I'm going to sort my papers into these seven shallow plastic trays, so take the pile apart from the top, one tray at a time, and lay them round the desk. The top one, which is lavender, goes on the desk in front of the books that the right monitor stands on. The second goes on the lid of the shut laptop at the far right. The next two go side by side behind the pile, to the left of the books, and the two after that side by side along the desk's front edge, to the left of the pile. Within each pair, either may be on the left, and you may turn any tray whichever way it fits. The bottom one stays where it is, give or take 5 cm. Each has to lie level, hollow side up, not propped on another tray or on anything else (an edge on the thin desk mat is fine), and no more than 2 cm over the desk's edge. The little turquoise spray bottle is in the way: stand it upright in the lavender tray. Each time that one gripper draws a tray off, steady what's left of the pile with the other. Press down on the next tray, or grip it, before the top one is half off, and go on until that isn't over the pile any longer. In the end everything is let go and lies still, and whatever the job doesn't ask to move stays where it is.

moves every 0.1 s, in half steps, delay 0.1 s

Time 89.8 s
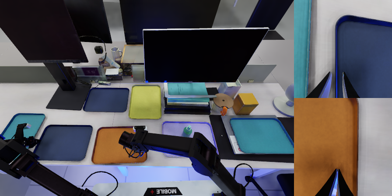C551 R488705327500595532600500500000 L339703338527583549596471496018

R498516498 L498502498
R498516496
R498518496
R498518496
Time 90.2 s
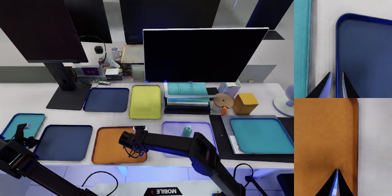C551 R488705327500595532600500500000 L339704338527583548596471496018

R498516496
R498516498
R498518498
R498516496
R498516496
R498516496
R498516496
R498516498
R500518498
R498490496 L500478500
R498462496 L500456500
R510430493496498500515 L510436495500498500510
R523408489498500500515 L519430487500498500510
R535410482500500500537 L531426476500500500527
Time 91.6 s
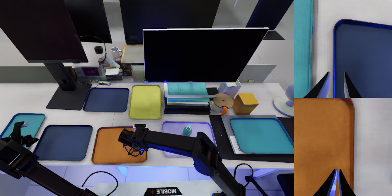C551 R489696326500595530600500500013 L340694337527584548596471496027

R543426476500500498527 L544432468500500500522
R548438473500500498540 L550436465500500500534
R550438473500500498528 L548436467500500502524
R545440477502500500536 L544444470500500502529
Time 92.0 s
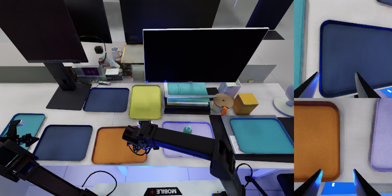C551 R497683322500595530600500501064 L349682331527584548596471497070

R543444478502502500524 L540452474500500500518
R527466487500502498512 L523474485500500500509
R512486495 L508490494
R504498500 L502498498
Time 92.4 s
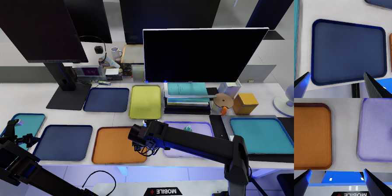C551 R502676319500595530600500501087 L353676328527584547596471497087

hold
hold
hold
hold
hold
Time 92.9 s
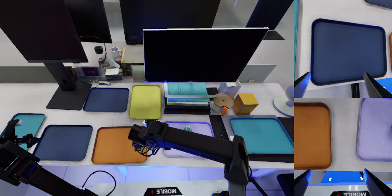C551 R503676319500596530600500501087 L353676328527584547596471497087

hold
hold
hold
hold
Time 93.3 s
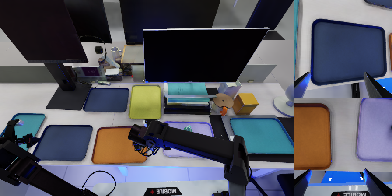C551 R503676319500595530600500501087 L353676328527584548596471497087

hold
hold
hold
hold
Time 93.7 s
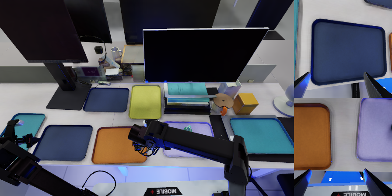C551 R503676319500595530600500501087 L353676328527584548596471497087

hold
hold
hold
hold
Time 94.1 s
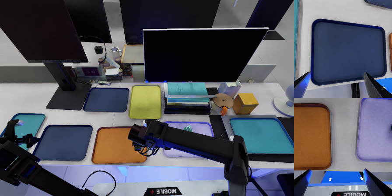C551 R503676319500595530600499501087 L353676328527584548596471497087

hold
hold
